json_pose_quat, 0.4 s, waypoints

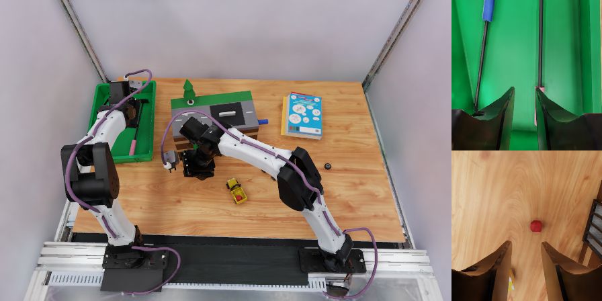R 259 116 85, -9 43 -90, 96 26 2, 34. L 452 386 114, 63 21 -75, 0 -96 -28, 20. Camera -164 19 960, 51 1 -86, 2 -100 0
{"right": {"position": [0.259, 0.116, 0.085], "rotation": [0.171, -0.590, -0.776, -0.145], "gripper": 0.034}, "left": {"position": [0.452, 0.386, 0.114], "rotation": [0.131, -0.934, 0.049, -0.330], "gripper": 0.020}}

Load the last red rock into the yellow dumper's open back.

{"right": {"position": [0.280, 0.100, 0.080], "rotation": [0.161, -0.633, -0.745, -0.133]}, "left": {"position": [0.452, 0.386, 0.115], "gripper": 0.021}}
